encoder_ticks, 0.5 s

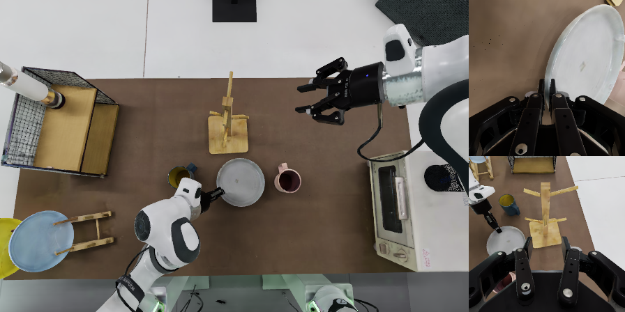R joints -18 22 31 -72 33 105 -76, 684 -155 397, 11 70 -71, 99 -14 1, 47. L joints -48 5 10 -138 -70 161 1, 466 54 46, 22 -50 -84, 39 -74 55, 7. Camera 479 12 882, 15 -1 -99, -2 -100 1
1841,2294,2403,1228,2419,3248,1186,47,1503,2107,2157,473,1255,3874,2056,7

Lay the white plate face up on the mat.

1841,2294,2403,1228,2419,3248,1186,48,1494,2106,2164,466,1247,3906,2065,0
